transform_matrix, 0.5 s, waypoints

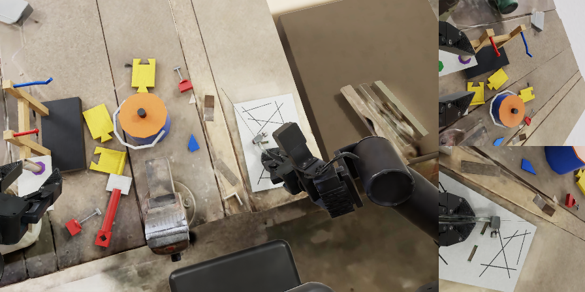R 364 -150 26, 50 20 -84, 37 -93 0, 8. L 406 304 237, 61 -17 -77, -43 -89 -15, 60. Camera 206 16 890, 24 -6 -97, -26 -97 0
right matrix: 0.781 0.369 0.505 0.364 0.307 -0.930 0.204 -0.150 0.545 -0.005 -0.839 0.026; gripper: 0.008
left matrix: 0.660 -0.433 0.614 0.406 -0.424 -0.889 -0.171 0.304 0.620 -0.148 -0.770 0.237; gripper: 0.060

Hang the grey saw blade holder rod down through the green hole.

right matrix: 0.709 0.436 0.555 0.369 0.365 -0.899 0.240 -0.138 0.604 0.032 -0.797 0.074; gripper: 0.000
left matrix: 0.382 -0.720 0.579 0.408 -0.768 -0.596 -0.235 0.224 0.514 -0.355 -0.781 0.240
